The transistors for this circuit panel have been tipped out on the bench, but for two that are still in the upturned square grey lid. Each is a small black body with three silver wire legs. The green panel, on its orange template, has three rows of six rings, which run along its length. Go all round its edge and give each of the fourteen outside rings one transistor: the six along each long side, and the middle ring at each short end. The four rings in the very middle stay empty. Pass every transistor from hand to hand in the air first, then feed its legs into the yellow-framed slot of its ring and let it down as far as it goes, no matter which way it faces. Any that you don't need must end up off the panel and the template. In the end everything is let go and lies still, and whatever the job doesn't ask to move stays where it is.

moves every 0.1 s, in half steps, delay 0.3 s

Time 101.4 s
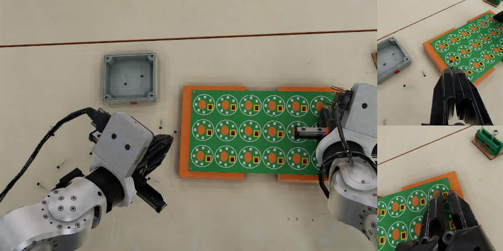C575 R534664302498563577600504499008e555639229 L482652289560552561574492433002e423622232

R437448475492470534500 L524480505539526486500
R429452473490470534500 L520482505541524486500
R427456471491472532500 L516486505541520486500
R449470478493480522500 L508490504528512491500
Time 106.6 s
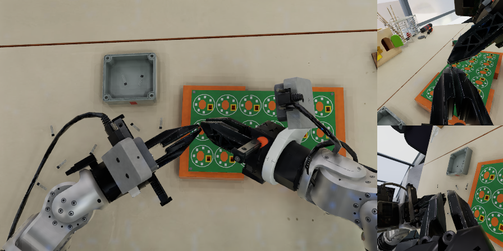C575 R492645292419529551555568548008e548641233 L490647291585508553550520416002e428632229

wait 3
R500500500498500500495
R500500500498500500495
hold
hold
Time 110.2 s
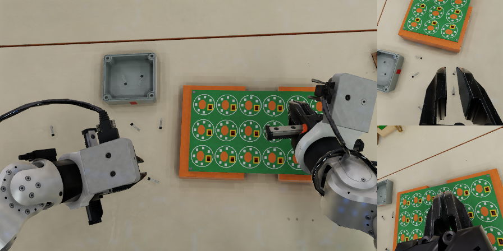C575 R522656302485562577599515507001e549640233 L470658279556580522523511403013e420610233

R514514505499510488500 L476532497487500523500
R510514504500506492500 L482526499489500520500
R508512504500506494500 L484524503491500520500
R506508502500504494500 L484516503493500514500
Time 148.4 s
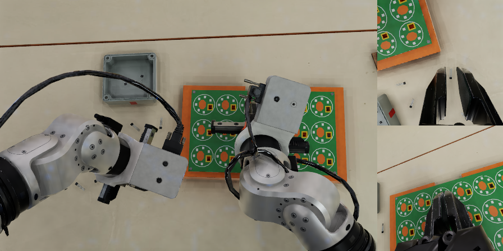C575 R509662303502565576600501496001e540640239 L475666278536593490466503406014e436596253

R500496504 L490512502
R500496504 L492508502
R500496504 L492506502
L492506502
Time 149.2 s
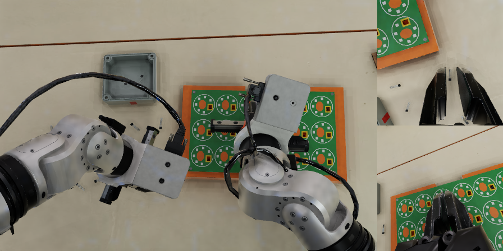C575 R509661304502564577600501496001e539640239 L475669278535593489466501406014e437598253

L492504502
L492504502
L492504502
L492504502
L492504502
L492504502
L494502502
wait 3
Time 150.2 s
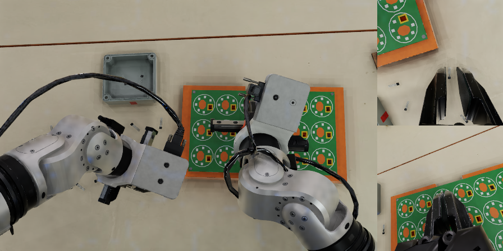C575 R509661304502564577600501496001e539640239 L474669278533594489466501406014e437598253

R500504500 L496506502
R502510502 L494512504500502502500
R502510502500502498500 L496510502
R502510500 L500508500
R504510498 L500508500
R502506498 L502510500
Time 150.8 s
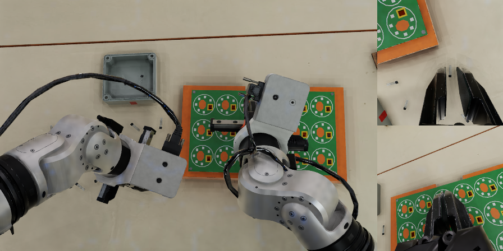C575 R509662304502564577600501496001e539640239 L473670278532594489466501406014e437598254

R502506496 L502510498
R502506496 L502506498
R502506496
R502504498
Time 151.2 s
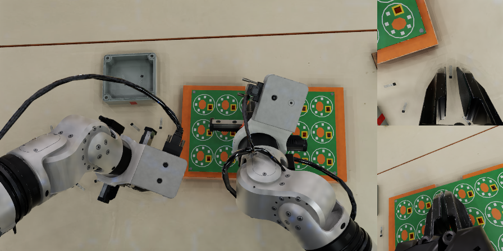C575 R509662304503564577600501496001e539640239 L473672278532594489466501406014e437599254

R502504498
R502504498
R502504498
R502504498
R502504498
R502504498
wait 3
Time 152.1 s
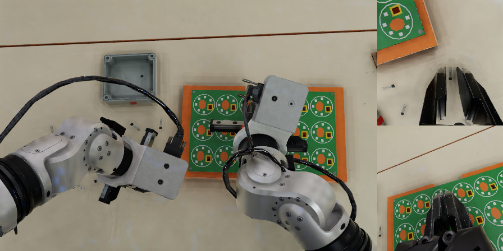C575 R509663304503564577600500495001e539640239 L473672278532594489465501406014e438600254

R500504498 L500500500500502500495
R500506498 L500500500500502500495
R500506498 L500500502500500500495
R500506500 L498502500500500500495
R502506500 L498500500500500500495
R502506500
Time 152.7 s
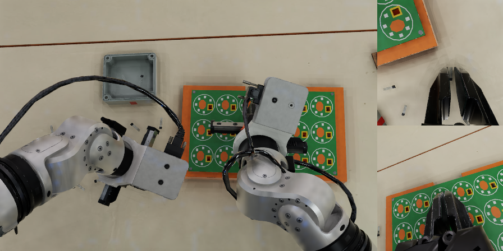C575 R509664304503564577600500495001e539640238 L474672278532594489465501406005e438600254

hold
hold
L500500500500498500505
hold
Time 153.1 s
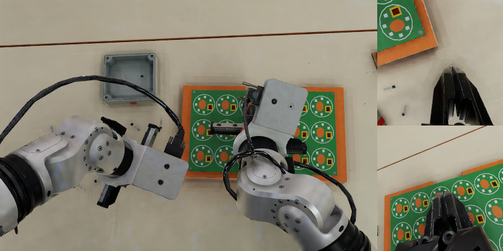C575 R509665304503564577600501495001e539640238 L473672278532594489464501407001e437599254

R500506500 L500480500506510500500
R500510500 L502460502512520499500
R500512500 L506452502520532497500
R500510500 L510460500522536497500
R500506500 L512466501522538499500
R500504500 L512466503524540499500
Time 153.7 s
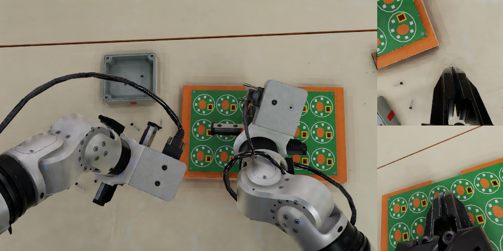C575 R510666304503564577600500495001e539640238 L473667279532594492456507410001e436597253

R500502500500498500508 L514466505524540499500
R500502500500498500508 L514468507524540499500
R500500500500500500506 L518470507524540501500
L518468509524538501500
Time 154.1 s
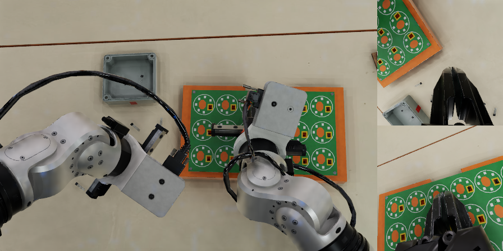C575 R510667304503564577600500496003e539641237 L475661280532595498437519425002e435593251

R496476496502490506500 L520468509524538501500
R492450494503478514500 L522468509524540499500e498496496
R485438487501468522500 L522470511526540501500e498498498
R481444483499464526500 L521470513526540501500
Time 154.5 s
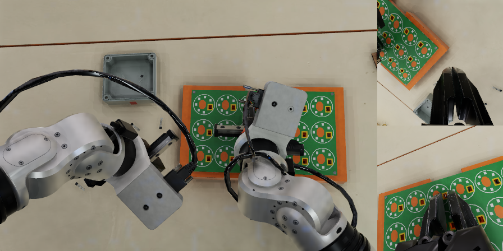C575 R510667304503564577600500496008e540640237 L477657281531595503423527442002e435590251

R477450481497464530500 L522474511526538503500
R477450479493466530500 L524474511526540503500
R477454479489466530500 L523474513526538505500
R477456479487466529500 L526476511526540505500
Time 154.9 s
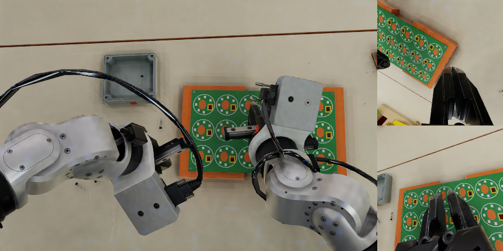C575 R509657302480563575598513515008e547638238 L481652282531595509410532469002e435589251

R477460479485466529500 L523478513526538505500
R479466477481468527500 L521480513526538505500
R479466477479468525500 L521480513526538507500
R479468477477468525500 L519482513526538507500
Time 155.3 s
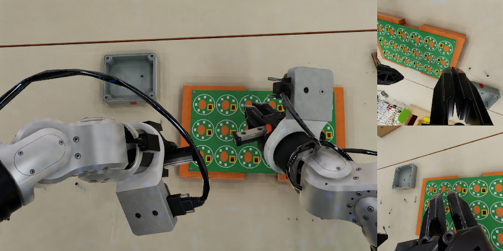C575 R506651298458563566591528531008e552634239 L484649283530594515405532493002e437588251

R479470477475466523500 L519482513526538507500
R479472477475466521500 L518484511526538507500
R477474475475466517500 L518486511528538509500
R477480475475468513500 L516488509526536509500
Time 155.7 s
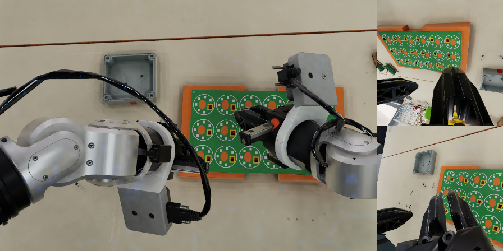C575 R502646294439562548579544543008e554629243 L487647285530593521406526520002e439586252

R485486483482478507500 L514490507518526507500
R489492487486482505500 L510490504514518505500e500506502
R484492489490480508500 L510492502512514503500e498506502
R482490491490480508500 L510492504510514502500
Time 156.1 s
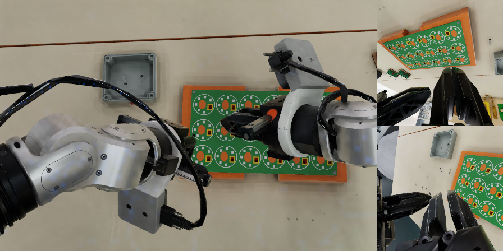C575 R498642290425562525564558550008e553622249 L489646286530591527412516544002e440586253

R488492493492484506500 L508492504510512502500
R488494495493486512500e506474508 L508492504508510500500
R488496495495486520500e508478504 L508490506510510500500
R490496502497488520500 L508492506508508500500
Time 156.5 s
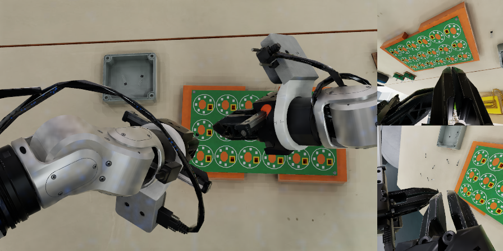C575 R495641288421560512556563553008e551618252 L489646286530591529415511552002e440586253

R488496501499490516500 L506492504504504500500
R494492506502496510500 L508492502
R496488506502500506500 L506492502
R496486506 L506492504
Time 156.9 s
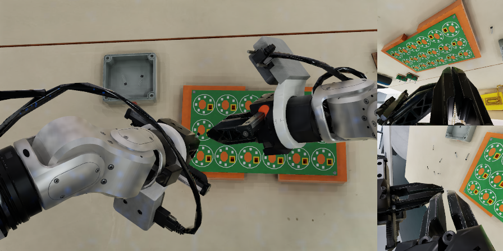C575 R494642287416553503546569555008e552616252 L490646286530591531417508556002e440586253

R498486506 L506492504
R498486506 L506492504
R498486506 L506492504
R498486506 L506492504
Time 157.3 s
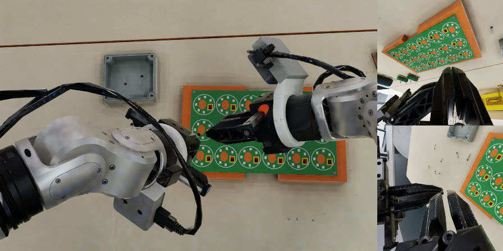C575 R494643287415553503545570556008e551616252 L490646286529591530417508556002e440586253

R496484506 L506492504
R496484506 L506492504
R496484506 L506492502
R498484506 L506492502
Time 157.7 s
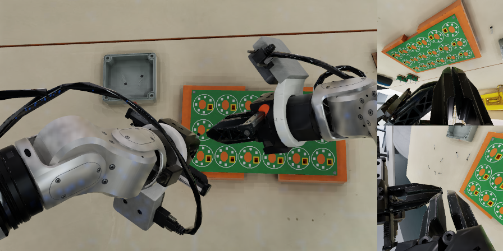C575 R494643287415553503545570556008e551616252 L490646286529591531417508556002e440586253

R498484506 L504496502
R498484506 L504496500
R496484506
R498484506
R498488504
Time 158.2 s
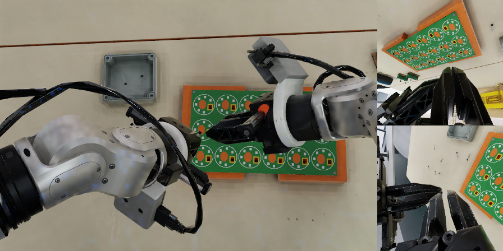C575 R494643287415553503545570556008e551615253 L490645287530590531417508556002e441586253

R498488502
R498488502
R498488502
R498488502
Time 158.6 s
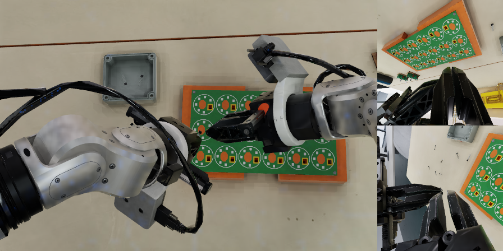C575 R494642288415553503545570556008e551615253 L490645287530590531417508556002e441586253

R498490502
R498492502
R498492502
R498492502
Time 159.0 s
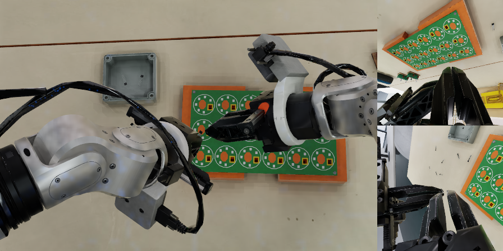C575 R494642288415552503545570556008e551615253 L490645287530590531417508556002e441586253

R498492502
R498492502
R498492502
R498492502
R498492502
R498494502
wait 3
R494502498
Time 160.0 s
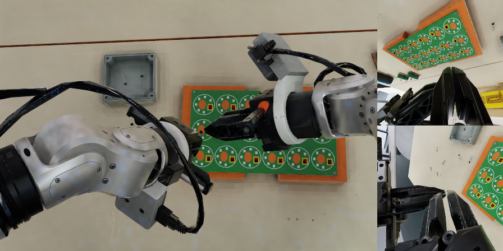C575 R493641288414551504544570556008e551615253 L490645287530590531418508556002e441586253

R490506498498498502500
R486508497
R492510500
R494510502
R492510502
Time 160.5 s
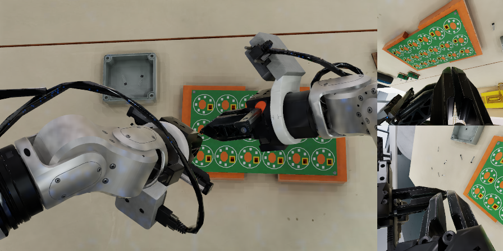C575 R492641288414550503543571556008e551615253 L490645287530590531418508556002e441586253

R496510500
R500508500
R502506500
R502506500
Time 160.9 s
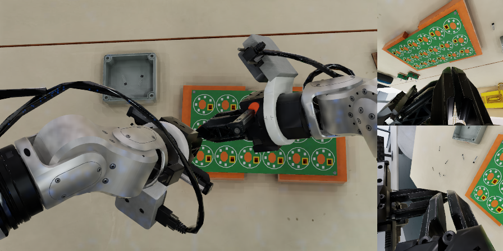C575 R490642288413550502543571556008e549616253 L490645287530590531417508556002e441586253

R502506500
R502506500
R502506500
R502506500
R502506500
R502504500
R502504498
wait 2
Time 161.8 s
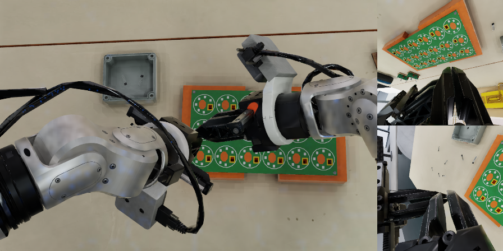C575 R490642288414550503543571556008e549616253 L490645287530590531417508556002e441586253

hold
hold
R500500500500500500495
R500500500500502500495
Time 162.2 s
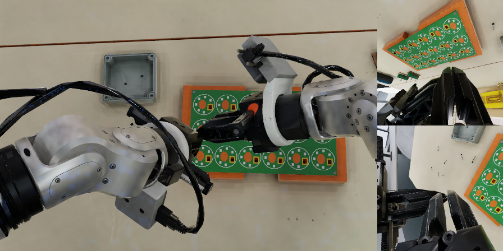C575 R491643288414551502543571556008e549616253 L490645287530590531418508556002e441586253

hold
hold
hold
hold
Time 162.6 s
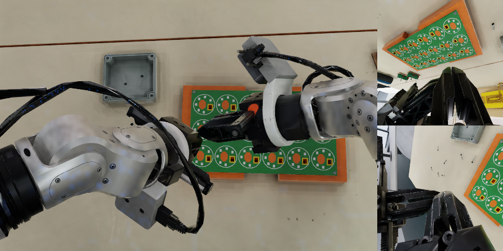C575 R490643288414551503543571556001e549616253 L490645287530590531417508556002e441586253

hold
hold
hold
hold
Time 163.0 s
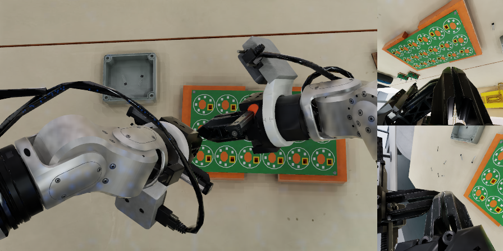C575 R490643288414551503544571555001e550617253 L490645287530590531417508556002e441586253

L500502500500500500514
L500500500500500500513
L498500502502500500508
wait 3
R506496502502508490500 L466500500490498510500
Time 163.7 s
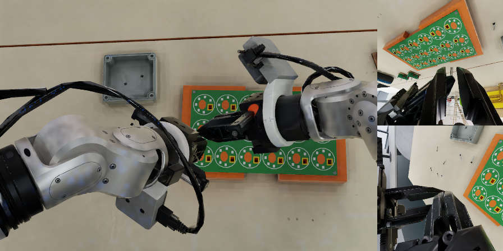C575 R491643288414551503544571555001e550617253 L491645286531590531418509556014e441586253

R512494505505516478500 L436496499479496519500
R510492500505514480500 L440498499479496517500
R508494502509514488500 L436516499481496515500
R510500506512518493500 L430528503483496513500
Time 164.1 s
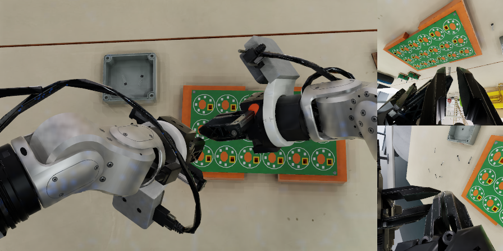C575 R491643288416555507549568554001e550617253 L488644287529591529418508556014e440585253

R510500510514522493500 L420532508485496515500
R509496516518524493500 L418538508485496515500
R509500518518524493500 L417542510485496515500
R509502518518522495500 L419544510485496515500
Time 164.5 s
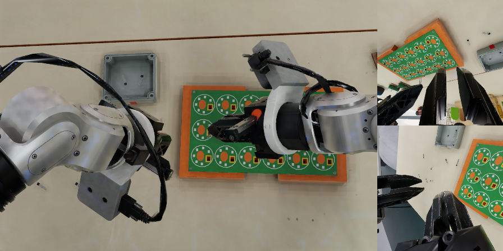C575 R494644289423562518561561551001e551620250 L478646287521596520416508554014e440585252

R507504520520522493500 L421548512487496517500
R507506520520522491500 L425552511487498517500
R507508520521522489500 L427552511487496517500
R509512522523526485500e479538481 L431556511487496517500
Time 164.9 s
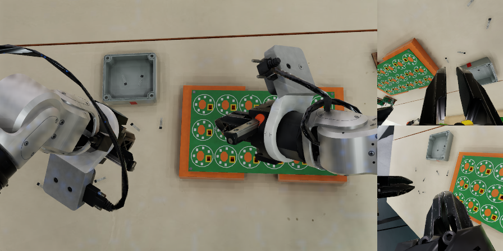C575 R496646292431562536572552547001e553626246 L464654289514598511415506552014e440589253

R511516525525530481500e473542481 L437562511485496519500
R515518529525534475500 L452554510491496516500
R519518533525536471500 L464540508495496512500
R511524527521534471500 L474520505500496508500
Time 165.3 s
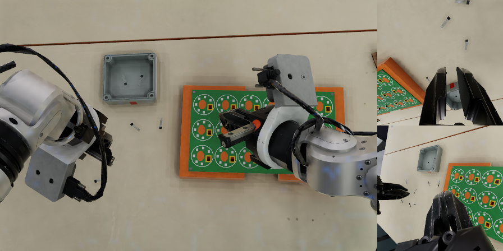C575 R497648295440562550580543542001e552630244 L456663290507600503414505551014e442594256

R511528525517534471500 L482510503500498506500
R509530522513534471500 L482502499500500506500
R509530518509530472500 L482502499500500506500
R509526512505524476500 L484504497500500506500
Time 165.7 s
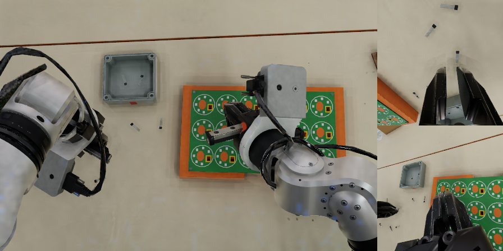C575 R499653300465562570594522526001e546636241 L453669292504600500413504550014e446599258

R508520510503520480500 L484502497500498506500
R502516508503516484500 L484502497500498506500
R502516506503514486500 L486502497
R500510504502508490500 L488502497
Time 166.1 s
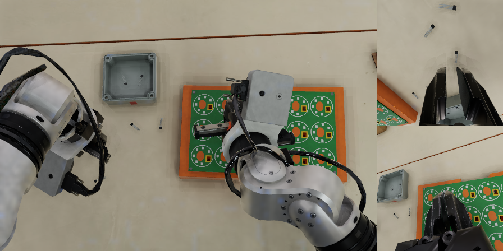C575 R500657303483564575599511513001e541638241 L453669292504600500413503550014e445599258

R498508504502506492500 L488502497
R496508504502504494500 L488502497
R496512502502504494500 L488502497
R494506502 L488502497
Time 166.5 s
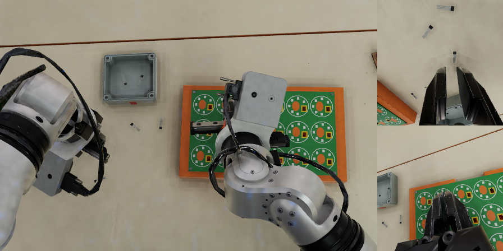C575 R502660304493565576600504505001e538638241 L452669292503600500413502550014e445599258

R494500500 L488502497
R494498500 L490502498
R492498500 L490502498
R494498500 L488502497
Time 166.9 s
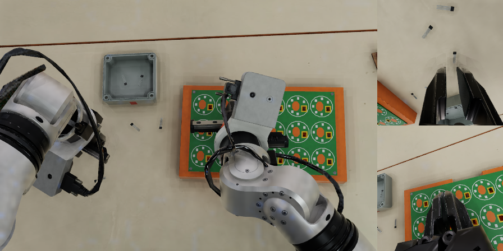C575 R502662304497565576600502502001e537638241 L452669292503600500413502550014e445599258

R494498500 L490502498
R492496500 L490502498
R492496498 L488502497
R494496500 L490502498
R492496500 L490502498
R492496500 L488502497
R492496500 L490502498
R492496500 L490502498
R490500498 L484506497498496504500
R490504498 L480510495498492504500
R492506498 L476514497500490504500
R498510498 L482512497500494504500
R502512498 L486510499
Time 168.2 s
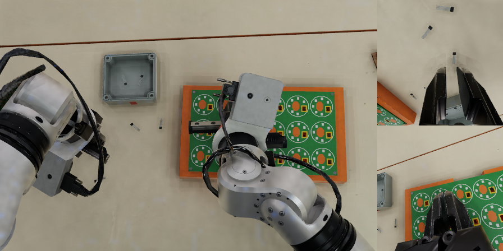C575 R501662304497564577600501502001e536638241 L452670292503600500413502549014e445599258

R502508498 L488510499
R500506498 L490514498
R500504498 L490510500
R500504498 L490506500
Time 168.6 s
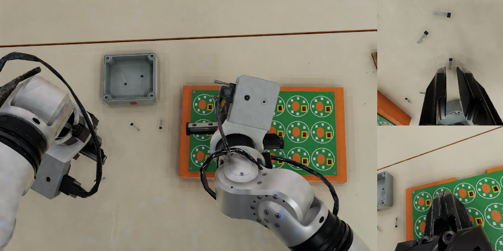C575 R501663304497564577600502503001e536639241 L450671291503600500412502547014e445600258

R500504498 L488504497
R500504498 L488504497
R500504498 L488504497
R500504498 L488504495
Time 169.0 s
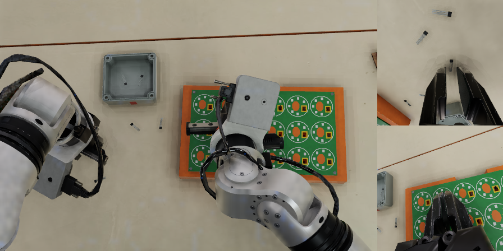C575 R501663304497564577600502503001e536639241 L451672292503600500412502547014e445601258

R500504498 L488504495
L488504495
L490504496
L488504495
L488504495
L490504496
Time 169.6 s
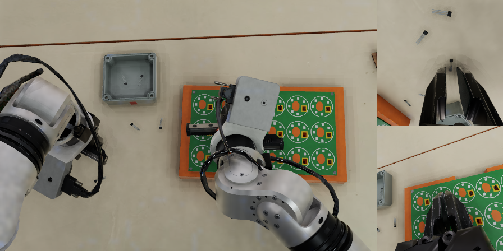C575 R501664304497564577600501503001e536639241 L451672292503600501412502547014e445601258

L488504495
L488504495
R502502500 L488504495
L488504495
L488504495
L488504495
L490502498
L492502498
L494502498
L496502498
